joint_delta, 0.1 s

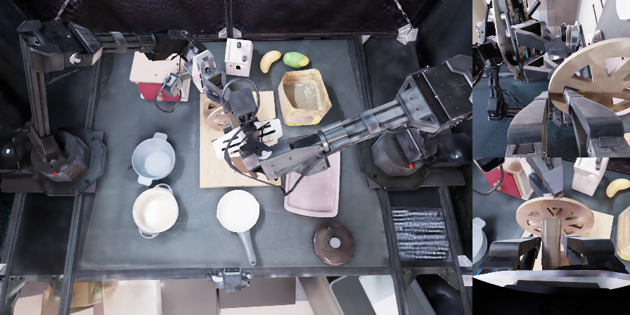R joints 16 12 3 -49 76 101, 24 -15 189, 68 26 -68, 34 -94 -2, 24. L joints 38 30 7 -87 94 -144, 82 1 202, -86 -52 1, -1 0 -100, 16. Camera -282 -15 874, 32 0 -95, -2 -100 -1

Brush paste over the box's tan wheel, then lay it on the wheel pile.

R490514490503502500476 L500500500500500500484
